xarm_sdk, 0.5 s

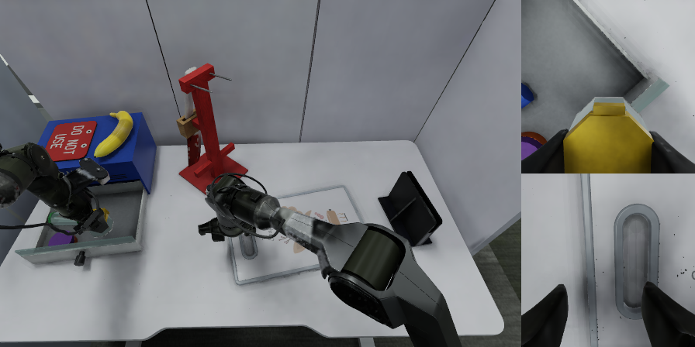R 311 64 68, 16 3 -99, 20 -98 0, 48. L 310 375 136, 7 -5 -100, -60 -80 0, 52. Camera -11 -10 699, 63 2 -78, 1 -100 -2
right.set_servo_cartesian([311.4, 64.3, 68.3, 179.9, -9.6, 11.7])
right.set_gripper_position(410)
left.set_servo_cartesian([309.9, 374.7, 136.2, 180.0, -5.2, -36.9])
left.set_gripper_position(441)

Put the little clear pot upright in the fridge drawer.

right.set_servo_cartesian([311.5, 64.4, 68.4, 179.9, -9.6, 11.7])
right.set_gripper_position(423)
left.set_servo_cartesian([329.5, 441.3, 112.9, 179.6, -5.7, -24.4])
left.set_gripper_position(387)
